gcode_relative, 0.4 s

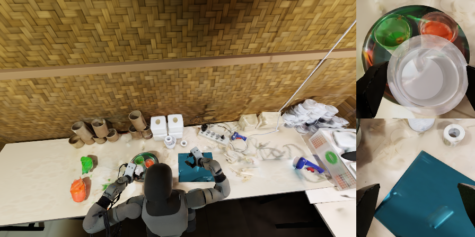R 263 -162 165, 53 47 -70, 55 -82 -14, 82. L 215 188 145, 65 -33 -68, -44 -90 1, 73. Camera -115 -58 1088, 61 -4 -79, -7 -100 -1

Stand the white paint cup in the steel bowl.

T1 G91 G1 X1.3 Y4.3 Z-0.9 A-0.1 B0.5 C0.1 S81.8
T2 G91 G1 X6.0 Y-2.6 Z-0.8 A0.1 B-0.2 C1.1 S52.2
